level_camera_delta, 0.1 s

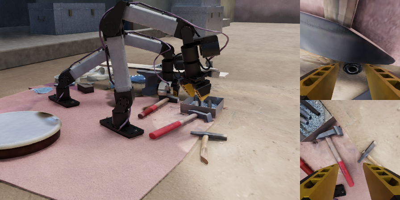R 171 321 1119, 21 97 13, 49 1 -87, 54. L 90 448 1543, 3 99 11, -97 0 23, 55. Camera 454, 0 29 96, 100 0 0

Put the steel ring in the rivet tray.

R500500500500500500501 L501501500500499499501
